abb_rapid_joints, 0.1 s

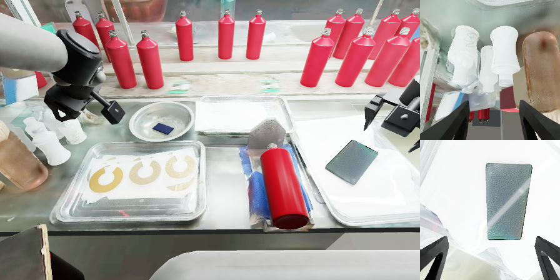R joints -108 63 -112 -80 4 -37 -59, 406 -342 139, -1 0 -100, 76 65 0, 89. L joints -107 51 -114 -91 -12 30 -68, 477 414 163, 11 66 -74, -99 15 -2, 48. Torso joints 535. Base. Camera 66 63 467, 71 0 -70, 0 -100 -1
T_ROB_R: MoveAbsJ [-107.8,62.5,-112.3,-80.2,4.1,-37.2,-59.4], vmax, fine, tool0;
T_ROB_R: g_MoveTo 88.8;
T_ROB_L: MoveAbsJ [-107.0,50.8,-114.5,-91.0,-11.8,30.2,-67.9], vmax, fine, tool0;
T_ROB_L: g_MoveTo 48.1;
Set_torso [535.3];
Set_base [0.0,0.0,0.0];

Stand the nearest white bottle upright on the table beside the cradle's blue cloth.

T_ROB_R: g_MoveTo 90.0;
T_ROB_L: MoveAbsJ [-106.0,51.5,-114.4,-90.4,-14.2,30.7,-68.7], vmax, fine, tool0;
T_ROB_L: g_MoveTo 49.1;
